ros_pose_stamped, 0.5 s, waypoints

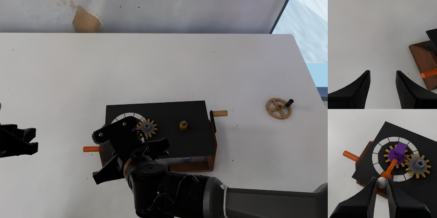R 208 76 165, 57 29 -76, 47 -88 1, 15. L 241 311 197, 64 -15 -75, -22 -98 0, 39. Camera 2 4 683, 52 -3 -85, -2 -100 2
right_pose: {position: {x: 0.2082, y: 0.0756, z: 0.1647}, orientation: {x: -0.911, y: -0.230, z: -0.334, w: 0.076}}
right_gripper: {position: 0.0150}
left_pose: {position: {x: 0.2411, y: 0.3108, z: 0.1968}, orientation: {x: 0.930, y: -0.101, z: 0.351, w: 0.041}}
left_gripper: {position: 0.0392}

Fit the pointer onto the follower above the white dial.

right_pose: {position: {x: 0.2148, y: 0.0772, z: 0.1664}, orientation: {x: -0.911, y: -0.234, z: -0.331, w: 0.081}}
right_gripper: {position: 0.0000}
left_pose: {position: {x: 0.2410, y: 0.3108, z: 0.1967}, orientation: {x: 0.930, y: -0.102, z: 0.351, w: 0.041}}
left_gripper: {position: 0.0405}
